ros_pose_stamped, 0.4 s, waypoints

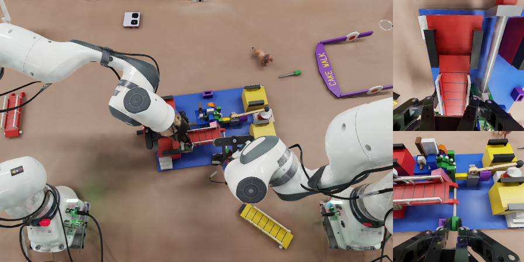R 172 -87 94, 50 6 -87, 13 -99 0, 17. L 227 40 106, 3 -38 -92, 99 16 -3, 52. Camera -94 15 1027, 35 1 -94, 1 -100 -1
right_pose: {position: {x: 0.1722, y: -0.0870, z: 0.0940}, orientation: {x: -0.964, y: -0.061, z: -0.258, w: 0.016}}
right_gripper: {position: 0.0173}
left_pose: {position: {x: 0.2265, y: 0.0402, z: 0.1056}, orientation: {x: 0.636, y: 0.747, z: -0.136, w: 0.139}}
left_gripper: {position: 0.0520}

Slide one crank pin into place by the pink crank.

right_pose: {position: {x: 0.1720, y: -0.0663, z: 0.0914}, orientation: {x: -0.964, y: -0.068, z: -0.258, w: 0.013}}
right_gripper: {position: 0.0003}
left_pose: {position: {x: 0.2219, y: 0.0626, z: 0.1046}, orientation: {x: 0.640, y: 0.744, z: -0.132, w: 0.141}}
left_gripper: {position: 0.0122}
